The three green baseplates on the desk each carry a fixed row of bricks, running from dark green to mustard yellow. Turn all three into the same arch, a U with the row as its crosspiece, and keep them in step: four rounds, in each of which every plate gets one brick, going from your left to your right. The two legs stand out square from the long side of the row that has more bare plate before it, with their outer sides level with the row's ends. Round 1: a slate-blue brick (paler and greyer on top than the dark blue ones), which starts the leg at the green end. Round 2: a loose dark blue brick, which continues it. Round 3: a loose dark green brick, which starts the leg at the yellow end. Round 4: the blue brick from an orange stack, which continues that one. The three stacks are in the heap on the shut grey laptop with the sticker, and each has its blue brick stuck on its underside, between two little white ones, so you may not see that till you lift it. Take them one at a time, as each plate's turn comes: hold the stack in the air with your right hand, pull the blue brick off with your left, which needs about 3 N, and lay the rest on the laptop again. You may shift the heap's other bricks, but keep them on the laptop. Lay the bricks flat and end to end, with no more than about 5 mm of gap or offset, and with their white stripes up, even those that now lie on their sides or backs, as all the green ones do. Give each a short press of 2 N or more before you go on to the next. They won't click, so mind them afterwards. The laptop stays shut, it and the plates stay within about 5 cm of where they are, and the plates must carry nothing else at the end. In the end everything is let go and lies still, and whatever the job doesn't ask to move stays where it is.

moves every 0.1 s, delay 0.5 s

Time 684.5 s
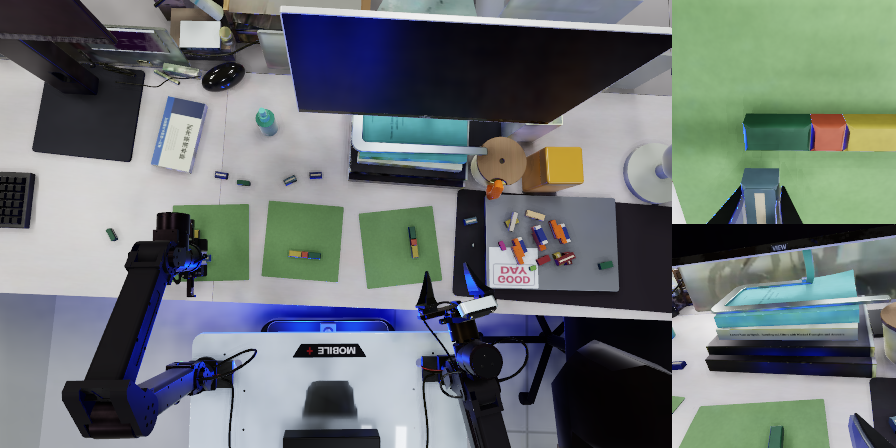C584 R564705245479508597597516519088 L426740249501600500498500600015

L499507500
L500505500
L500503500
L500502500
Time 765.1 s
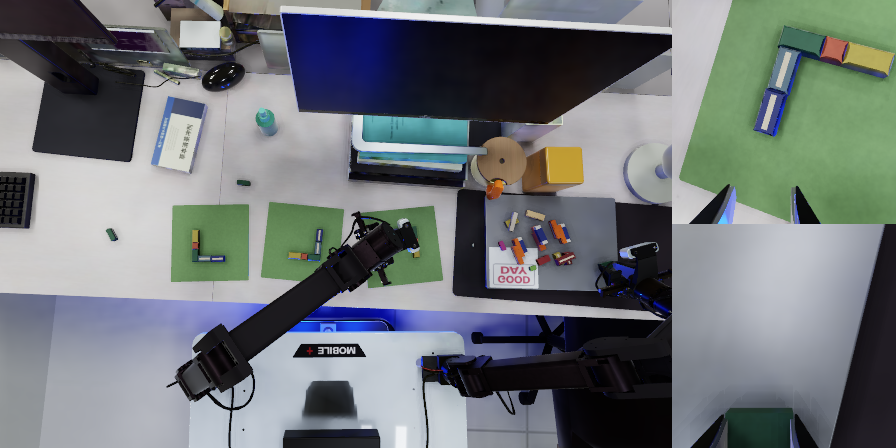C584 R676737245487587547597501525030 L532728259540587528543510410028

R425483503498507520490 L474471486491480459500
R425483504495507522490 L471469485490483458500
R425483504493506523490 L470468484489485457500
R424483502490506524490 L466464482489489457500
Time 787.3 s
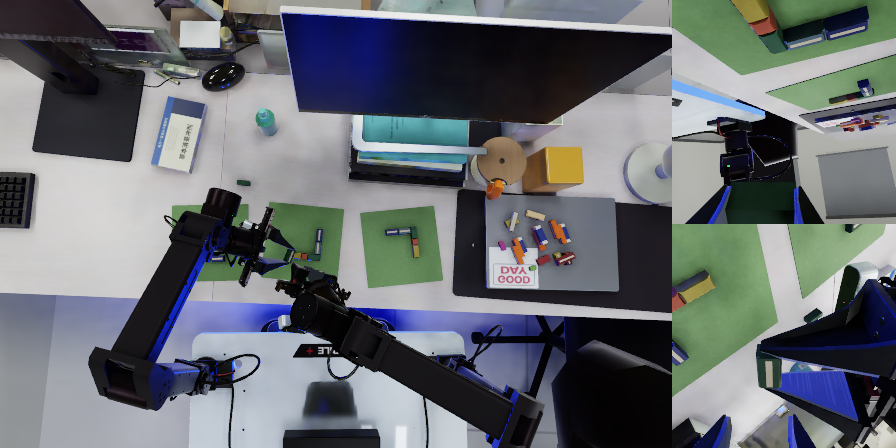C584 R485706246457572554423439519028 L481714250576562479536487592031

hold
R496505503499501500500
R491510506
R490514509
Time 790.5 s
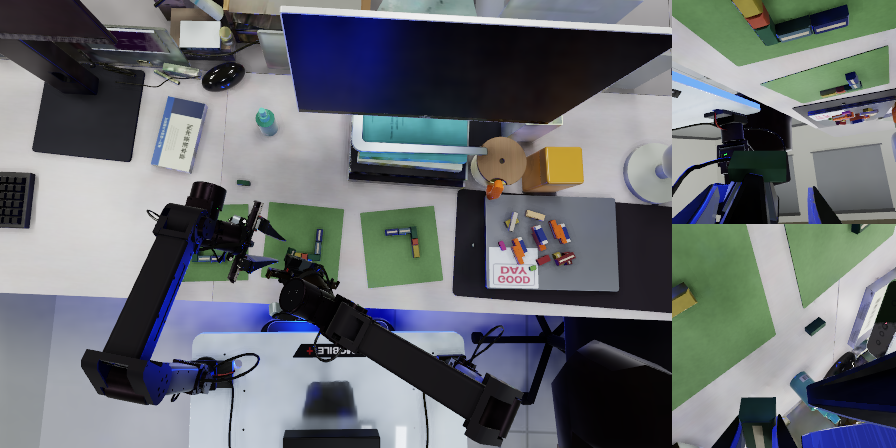C584 R480713251457572554423439520014 L475709253577561480534487593044

R504529510491493475490 L447510493535517528500
R502542516487490465490 L447509494532516531500
R503549516484488463490 L445508494528516535500
R507547511482488465490 L443508494525516537500
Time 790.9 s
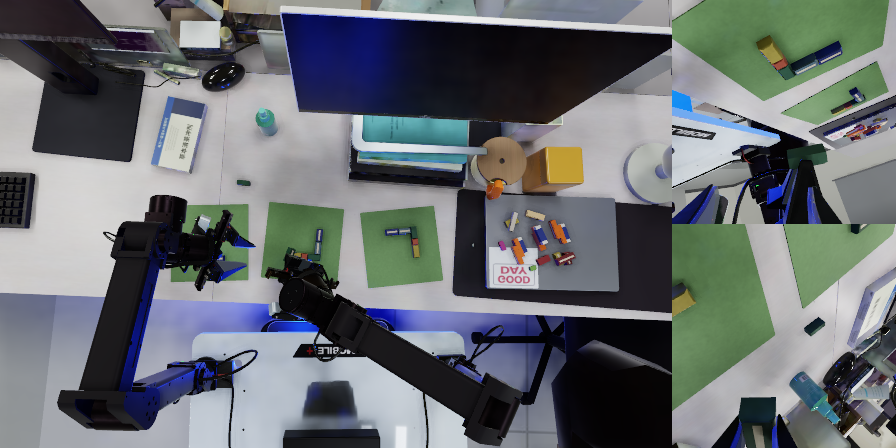C584 R479713251458573554423440520014 L455708249565576497547463580044

R506537504485490474490 L437508492520516541500
R508530500489493480490 L433507492517515543500
R507515496493496489490 L441505494511511536500
R507505496497498495490 L451503495506508527500
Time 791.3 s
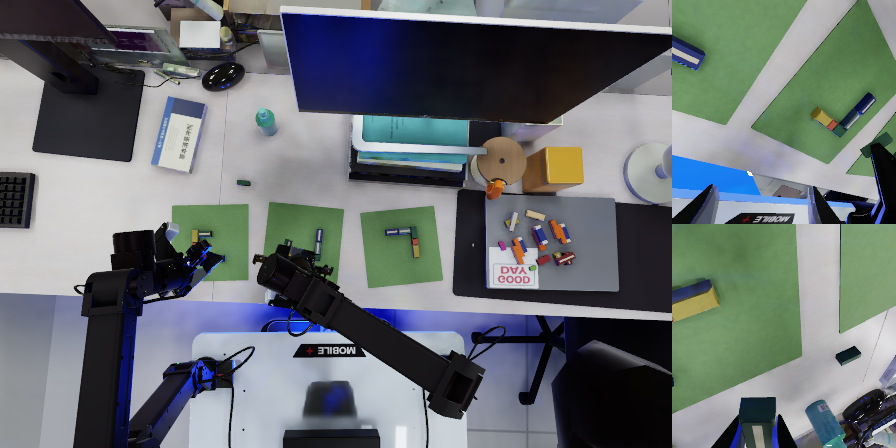C584 R478725258481590541405473517014 L437710245537590521574457552044

R505499497 L471501499503505516500
R504499499 L486500501502503508500
R503498499 L494499503501501504500
R503498499 L496499502501500503500
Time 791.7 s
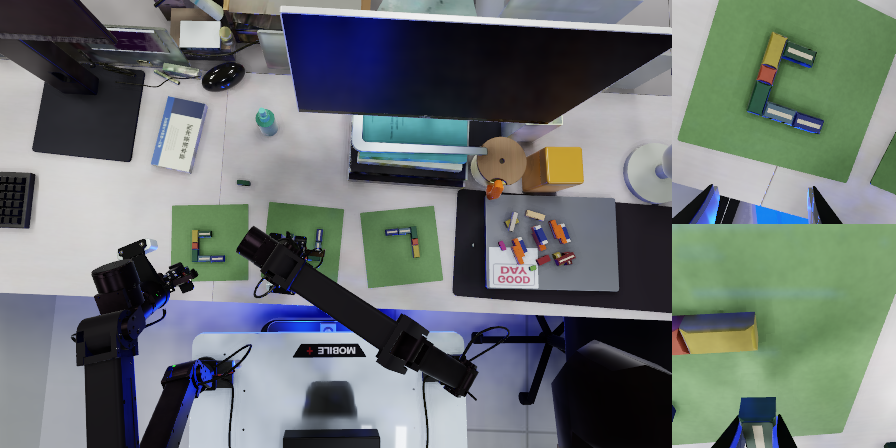C584 R478737260501596527401499510014 L415713240500593537594488531044

R503498499 L496499502
R502498499 L496499502
R502499499 L497499502
L498499501
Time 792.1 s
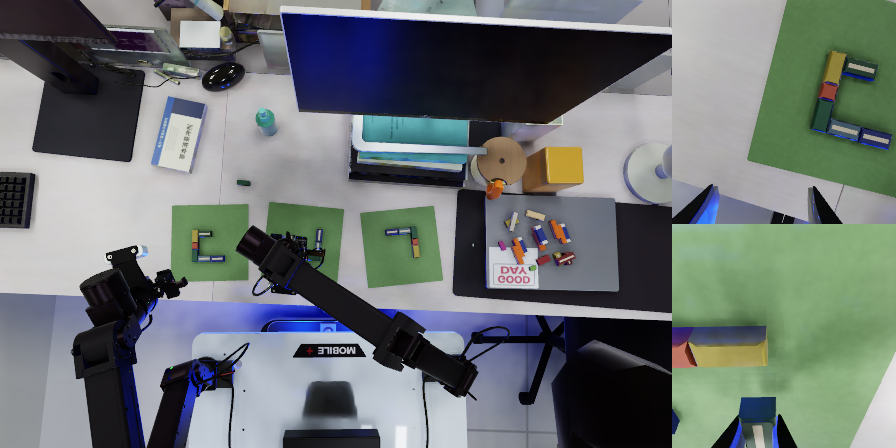C584 R479738260502597526400500510014 L409714240491592539596498527044

hold
hold
hold
hold
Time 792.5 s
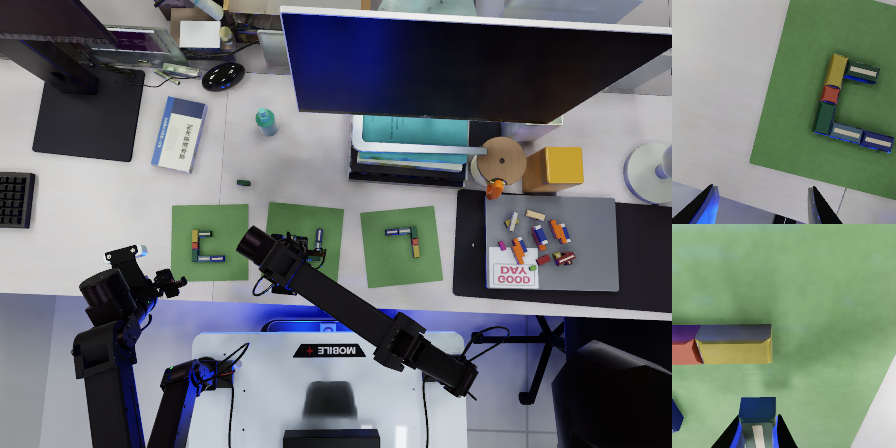C584 R479737259503597526400500510014 L409714240490591540596499527044

R499508499
R499515498
R499513498
R498507498
R497502496
R497500494
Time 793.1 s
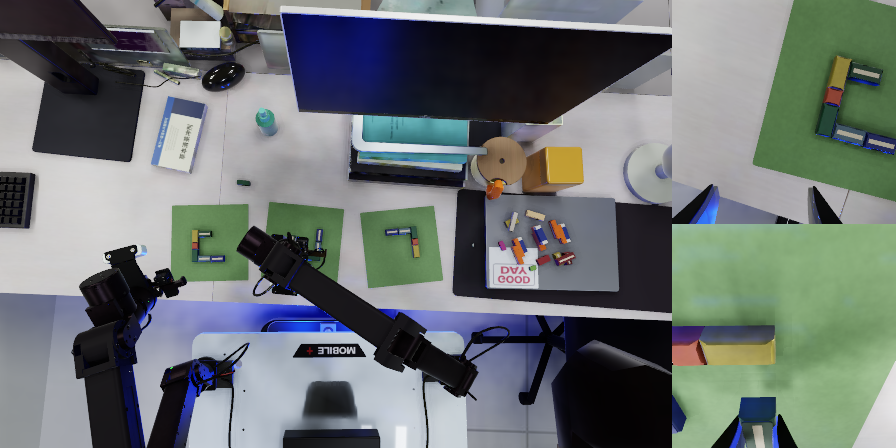C584 R480738259503597525400500510014 L408714240489591540596499527044

R497502495
R497505498
R498504500
R499503500
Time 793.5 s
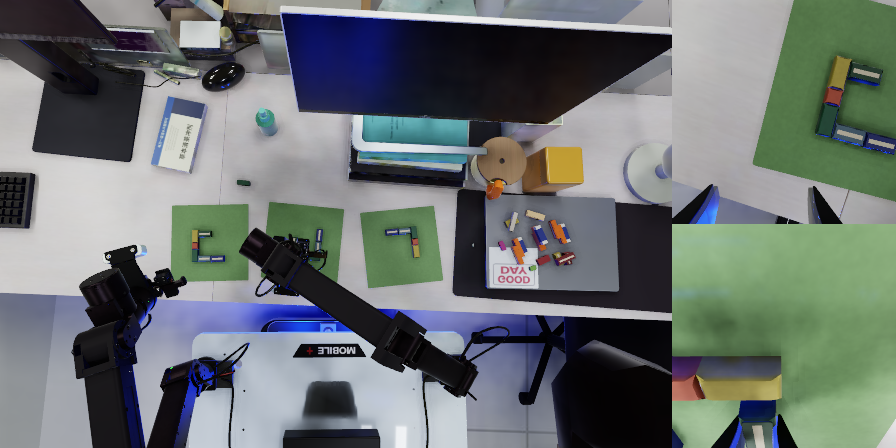C584 R480741258503597525400501509014 L408714240489591540596499527044

R499502500
hold
hold
hold
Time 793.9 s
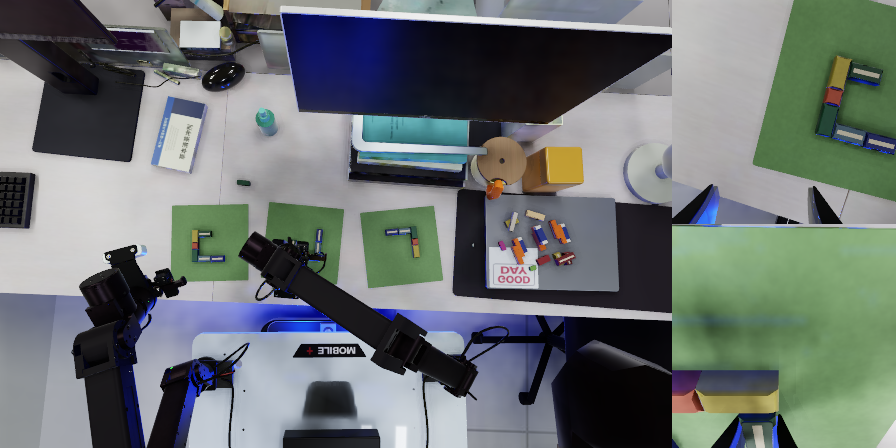C584 R479742257503597525400501508014 L408714240489591540596499527044

hold
R499501500500500500515
R499501500500500500515
R499501499500500500512
hold
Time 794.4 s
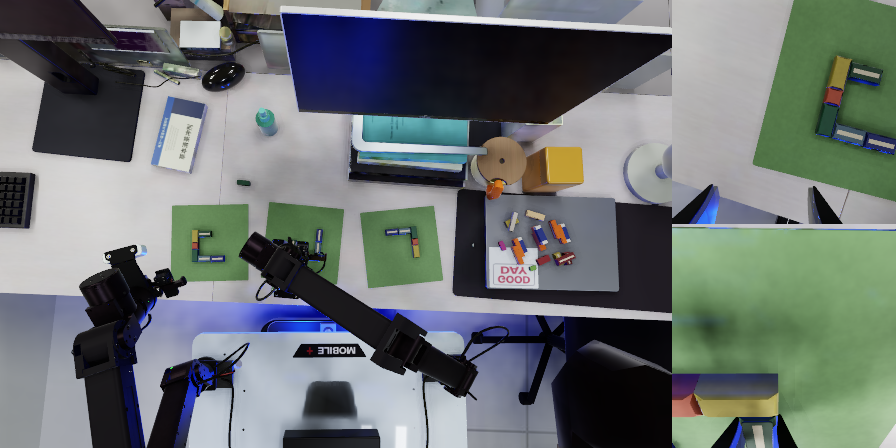C584 R479742257503597525400501508014 L408714240489591540596499527044

hold
hold
hold
R501491500
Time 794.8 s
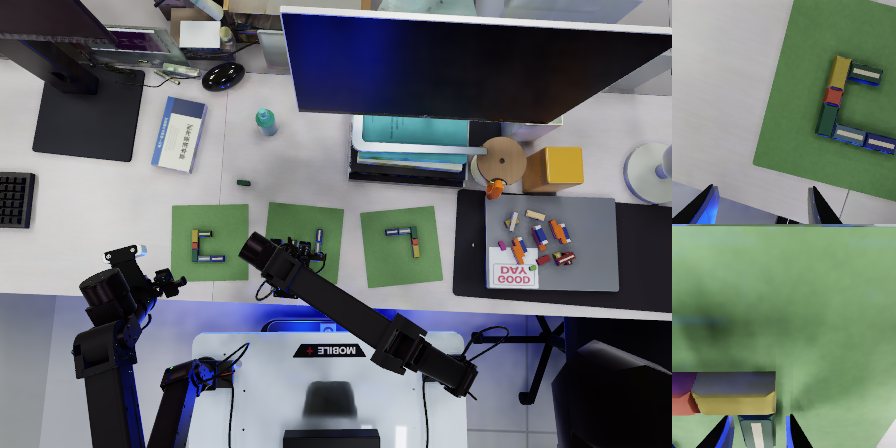C584 R479742257502597525400500509027 L408714240489591540596499527044

R501481500
R501484500
R501491499
R502496499
R501497500
R501497500
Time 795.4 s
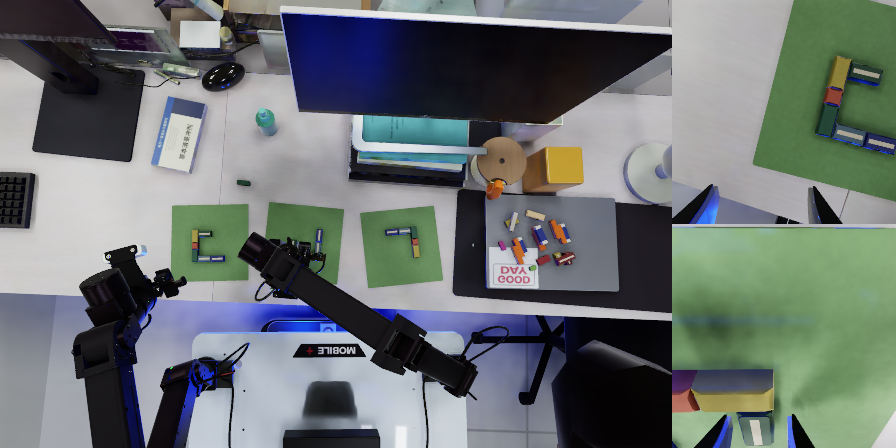C584 R479740257502597526400500509027 L408714240489591540596499527044

R501497500
R501497500
R500498500
hold
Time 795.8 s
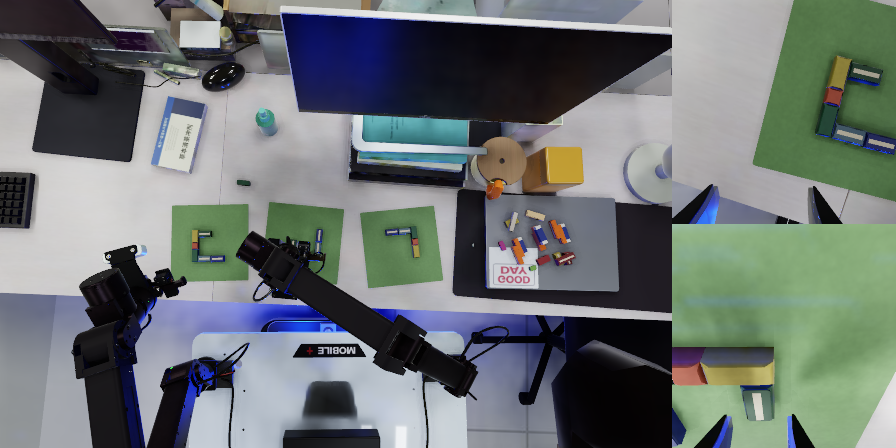C584 R479738257503597525400501509027 L408714240489591540596499527044

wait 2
R500499500500500500473
R500500501500500500473
R500506501500500500485
R500511501
R502518498498500499500
R503521496497500497500
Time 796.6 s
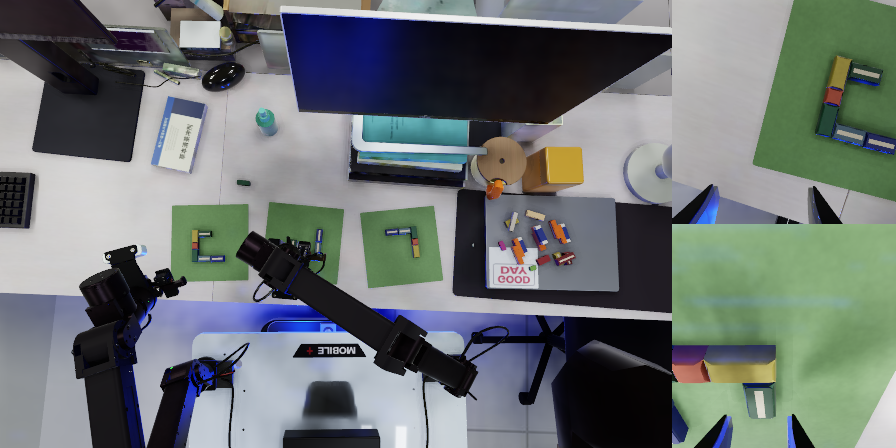C584 R479738257503597525400501509015 L408714240489591540596499527044

R503516497497500497500
R502512497498500498500
R502512497
R502512497
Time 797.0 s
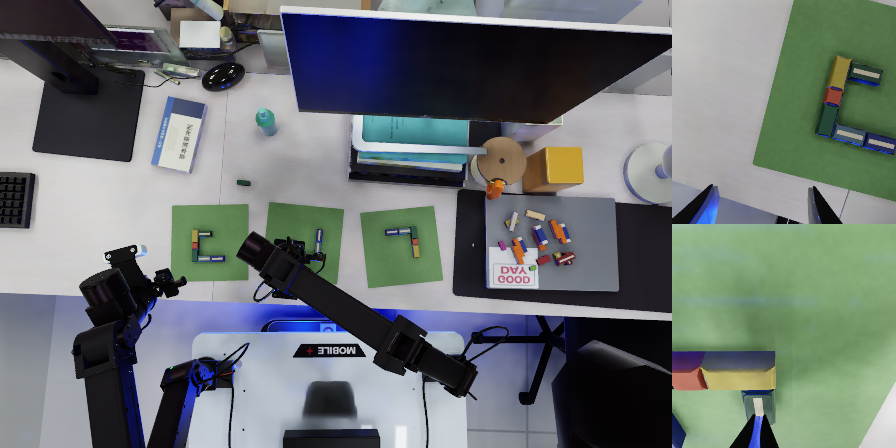C584 R479740257503597525400501509000 L408714240489591540596499527044

R500506500499500500500
R499500502501500501500
R499493502
R499487502
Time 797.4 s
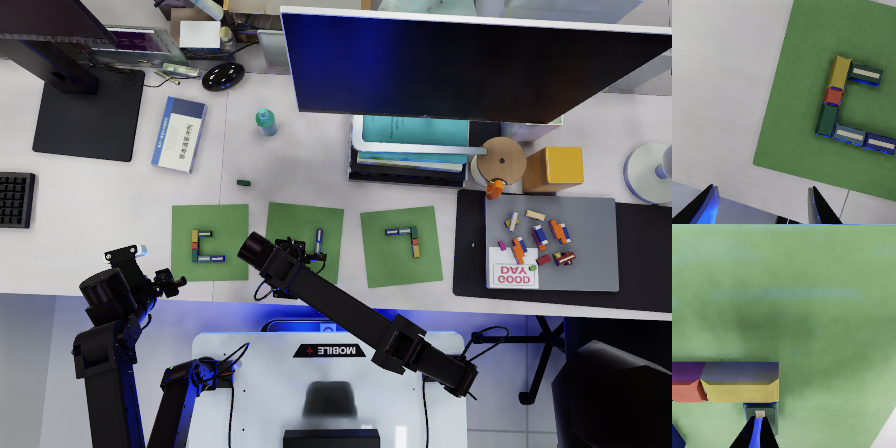C584 R480740257504597525400502509000 L408714240489591540596499527044

R499489502
R500494501
R501498500
hold
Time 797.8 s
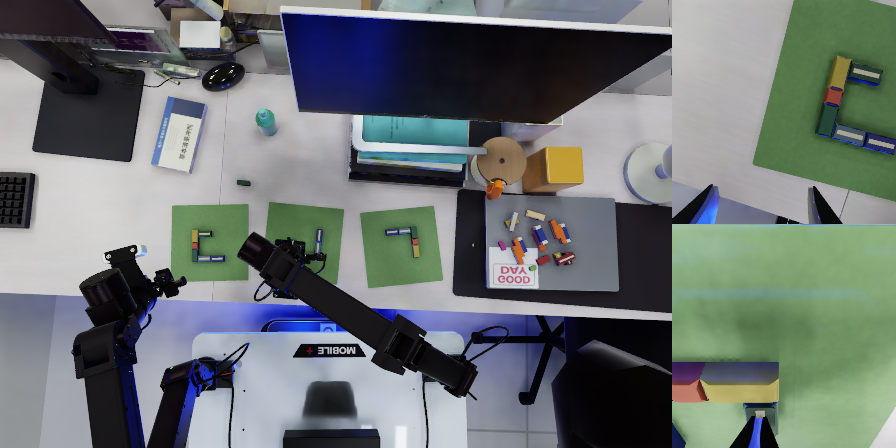C584 R480740257504597525400501509000 L408714240489591540596499527044

hold
hold
R508488498500504501532 L510504512501502500500
R515478495500509503532 L519508524503504501500
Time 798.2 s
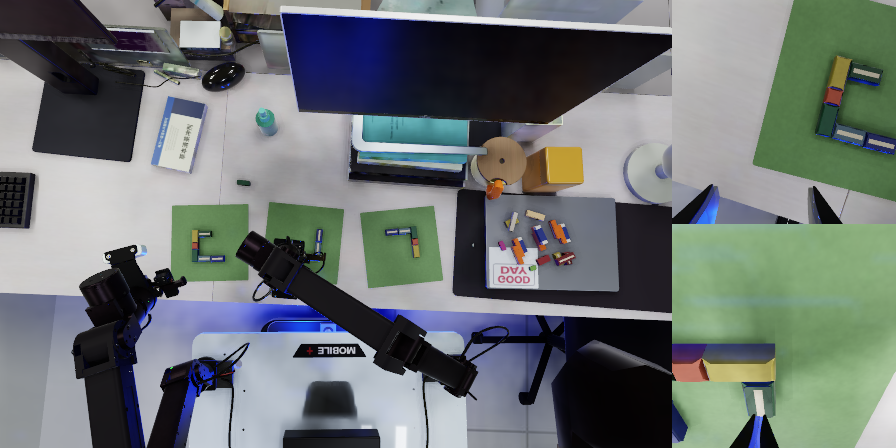C584 R479738257503597526400501509000 L408714240489591540596499527044

R536474492500523507523 L530513539507507502500
R551477491501535510505 L536517547509508502500
R555484492501542512500 L540518552511510502500
R551488494502544514500 L540517554513510501500
R546491493502544514500 L540515554514511501500
R543491493502544514500 L540515555515511500500
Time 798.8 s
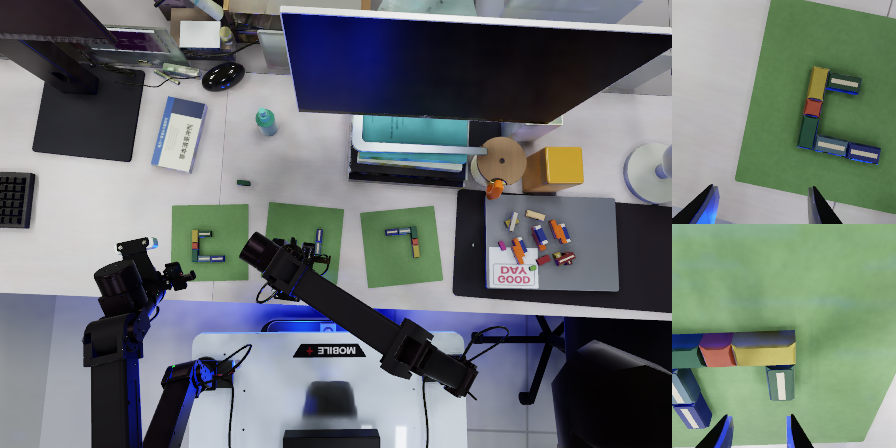C584 R484733255504597525401500517029 L414716246491590542598500521044

R541491494502544514500 L540517555514511499500
R541492494503544514500 L539518555513511498500
R540493494503544514500 L530515545511508498500
R540493494503544514500 L521513535509506498500
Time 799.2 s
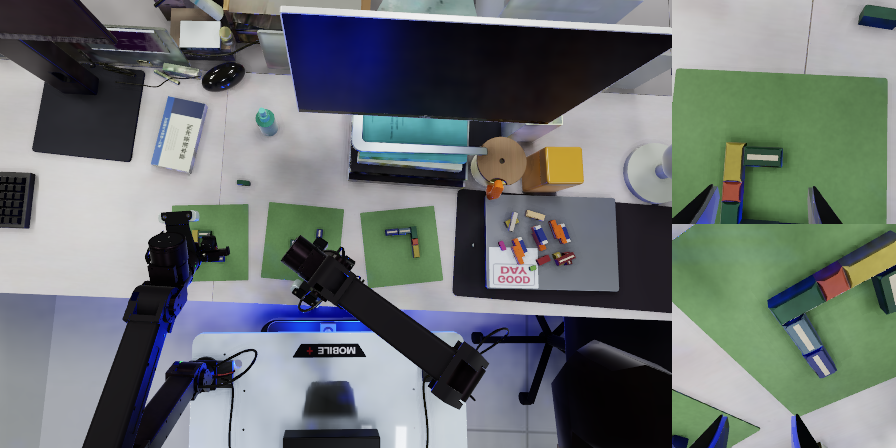C584 R508726252504597525427486567031 L431724267497583555600501503044

R539493494503544514500 L510506519505503498500
R540493494503544514500 L505500509503501499500
R540493494504544514500 L502497503
R540493494504544514500 L502498502
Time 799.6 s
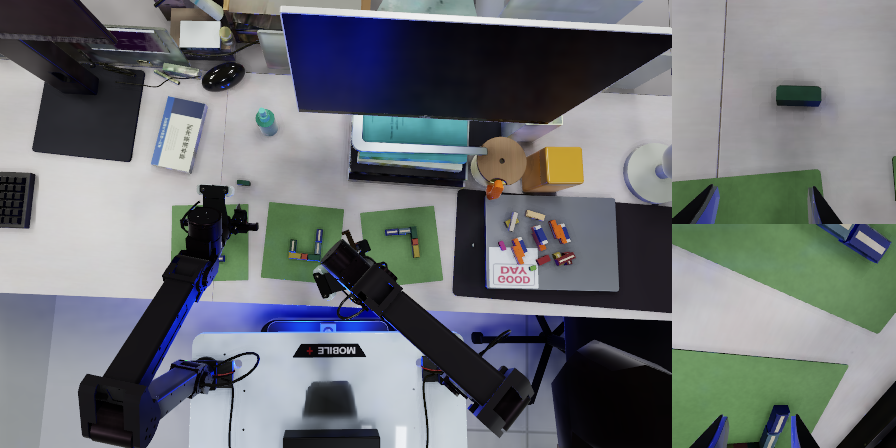C584 R522723249503596526468476592031 L443732283505576565600500492044

R541493494504543514500
R542494493504543513500
R544494492505543513500
R545494492505543514500
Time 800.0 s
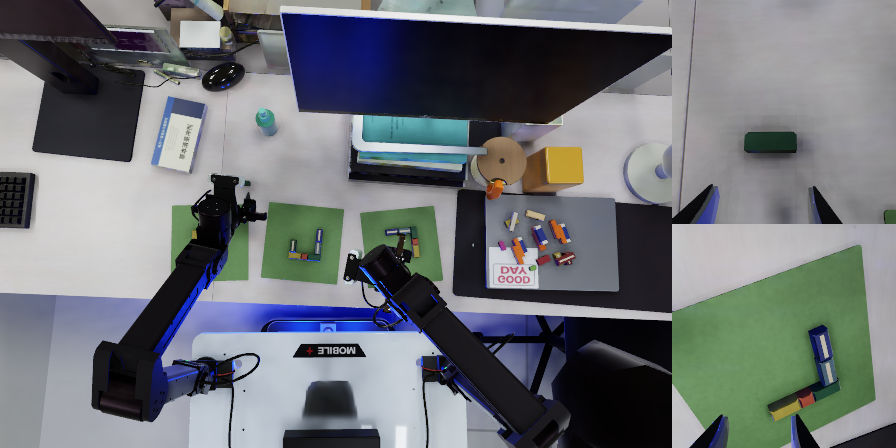C584 R541720247503596529531471590031 L447735290508572569599500489044

R548493493506542514500
R551492493506541514500
R552492492506539513500
R552492491506536512500
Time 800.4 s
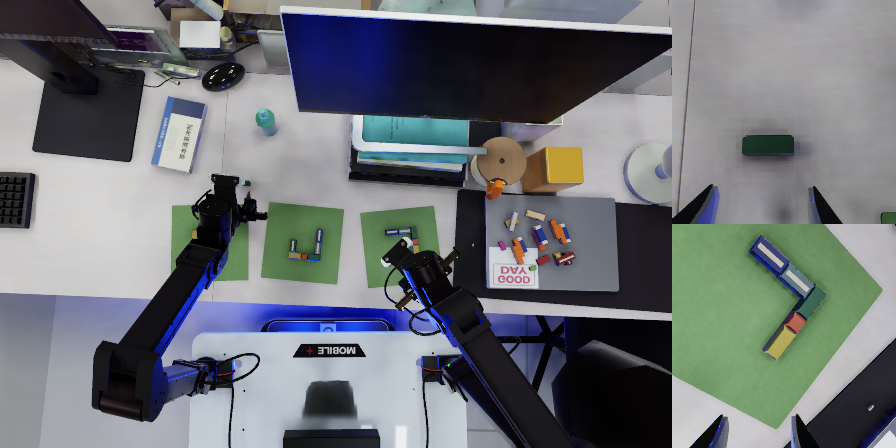C584 R555717244505594533573474563031 L447735290508572569599500488044

R541494493505526509500
R530496496504517507500
R513499499502507504500
R503501501
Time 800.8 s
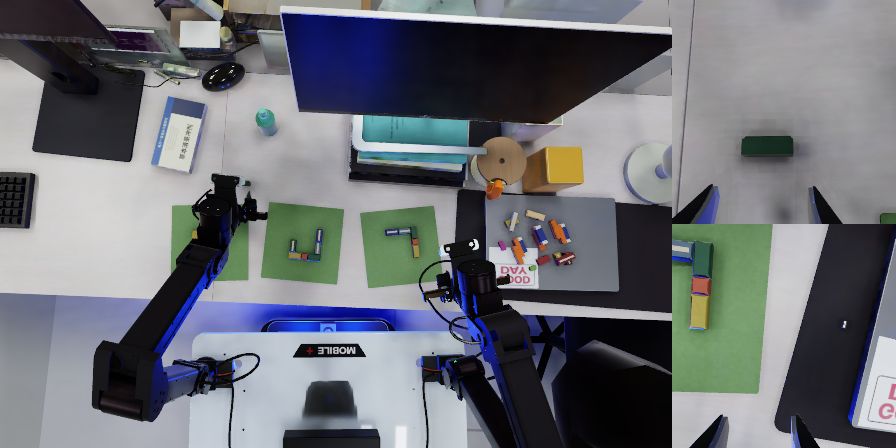C584 R578713241509592538599488507031 L447735290508572569599500488044

R499501502
R500501502
R499501502
R499501502
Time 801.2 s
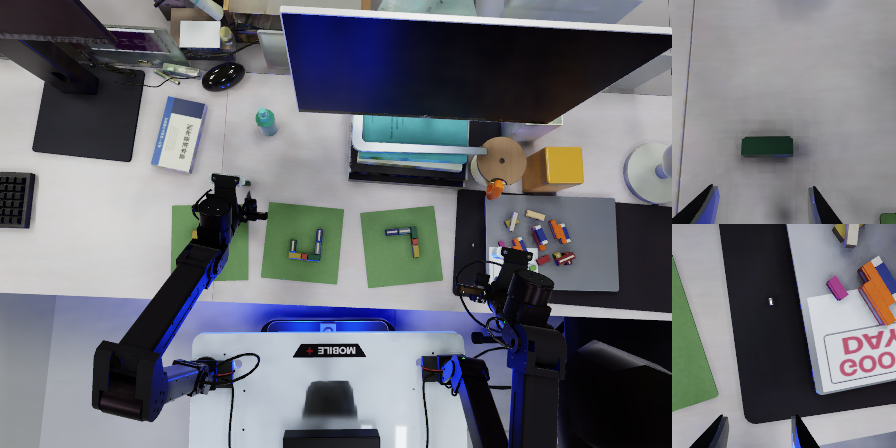C584 R590711239512591539598496479031 L447735290508572569599500488044

R500501502
R500500502
hold
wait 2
L500506505
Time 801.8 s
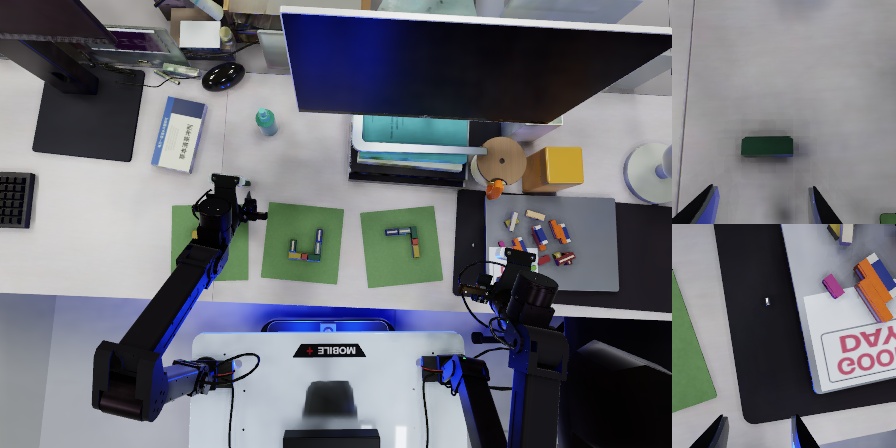C584 R590711239511591539598497479031 L447735290508572569599500488044

L501511510501498500500
L501514513
L501513515
L499510513
L499508510
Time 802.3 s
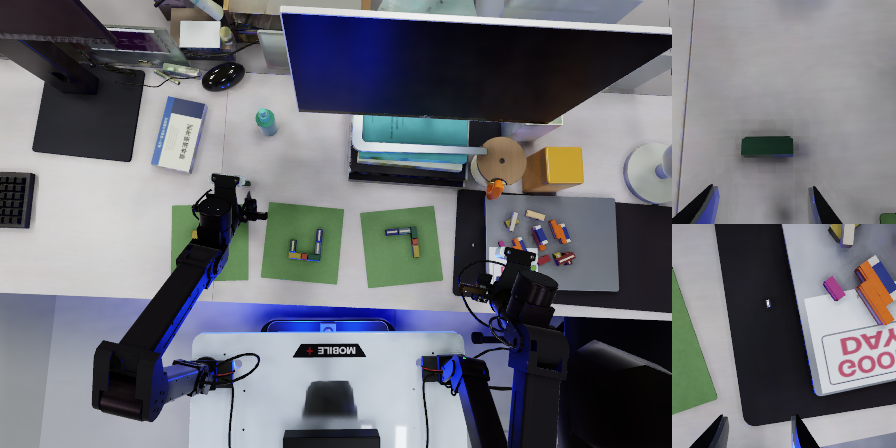C584 R590711239511591540598497479031 L447735291508572569599500488044

L499505507
L498503505
L497501502
L497501501
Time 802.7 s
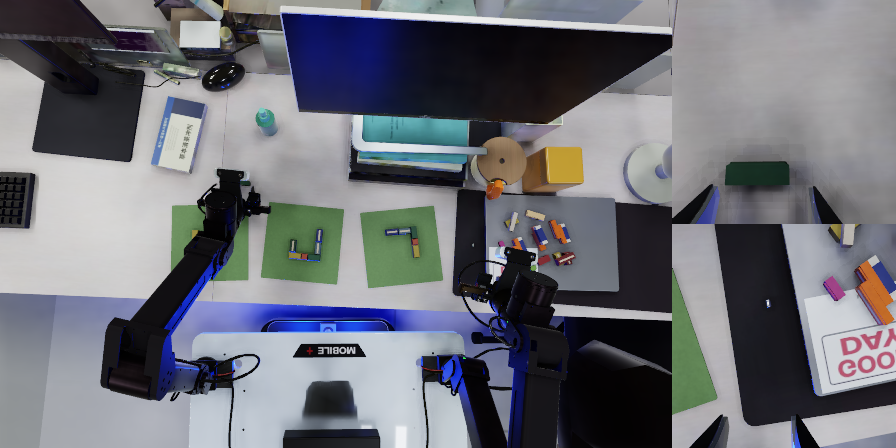C584 R590711239511591540598497479031 L449741295508572569599500489044

L498500501
hold
hold
L498501499
